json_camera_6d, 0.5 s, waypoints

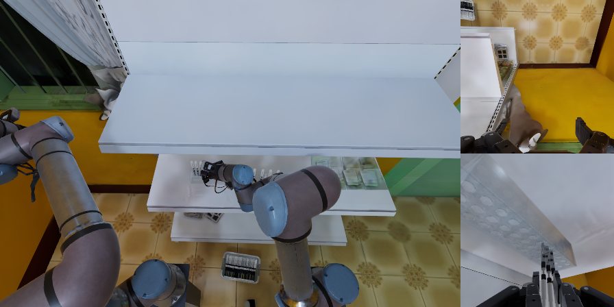R -121 83 1160, -58 0 81, -64 62 -45, 22. L -628 -32 847, 2 11 99, -100 -3 2, 88. Camera 1656, -2 -57 -82
{"right": {"position": [-0.121, 0.083, 1.160], "rotation": [0.508, 0.783, 0.359, -0.637, 0.623, -0.455], "gripper": 0.022}, "left": {"position": [-0.628, -0.032, 0.847], "rotation": [-0.028, 0.993, -0.111, -0.999, -0.026, 0.021], "gripper": 0.088}}

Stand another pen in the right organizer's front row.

{"right": {"position": [-0.138, 0.069, 1.171], "rotation": [0.464, 0.788, 0.405, -0.631, 0.615, -0.472], "gripper": 0.000}, "left": {"position": [-0.628, -0.032, 0.847], "rotation": [-0.028, 0.993, -0.111, -0.999, -0.026, 0.021], "gripper": 0.088}}
